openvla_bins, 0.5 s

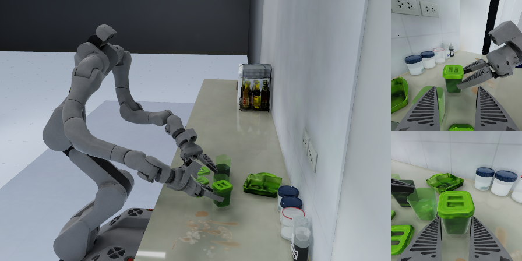R 85 267 1612, 75 38 54, 44 31 -84, 67. L 44 187 1693, 46 64 -62, -87 17 -47, 91. Camera 873, 0 -94 -34

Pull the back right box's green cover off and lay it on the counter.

125 136 131 128 128 128 55 140 132 114 128 128 128 197
